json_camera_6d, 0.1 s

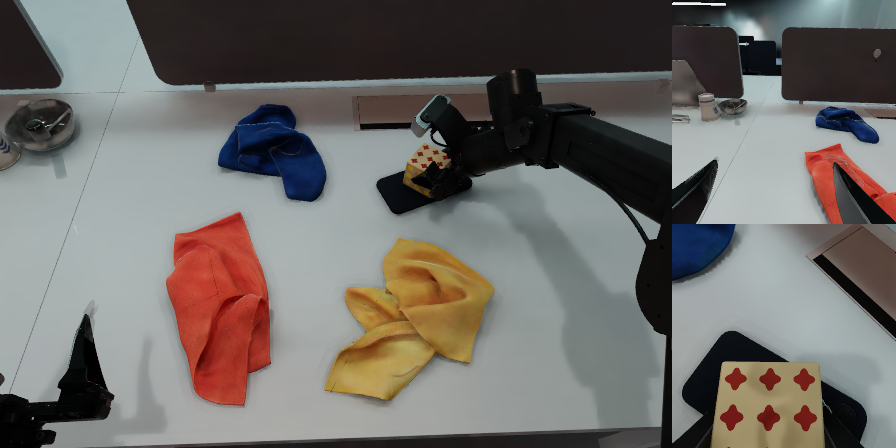R 150 -89 728, -54 10 84, 60 -66 46, 54. L -292 107 432, -5 -84 55, 100 -4 2, 88. Camera 593, 0 -56 -83
{"right": {"position": [0.150, -0.089, 0.728], "rotation": [-0.598, -0.746, -0.294, 0.595, -0.658, 0.461], "gripper": 0.054}, "left": {"position": [-0.292, 0.107, 0.432], "rotation": [-0.005, -0.548, -0.836, 0.999, -0.043, 0.023], "gripper": 0.088}}

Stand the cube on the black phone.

{"right": {"position": [0.150, -0.088, 0.729], "rotation": [-0.599, -0.747, -0.288, 0.595, -0.656, 0.465], "gripper": 0.088}, "left": {"position": [-0.292, 0.107, 0.432], "rotation": [-0.005, -0.548, -0.836, 0.999, -0.043, 0.023], "gripper": 0.088}}
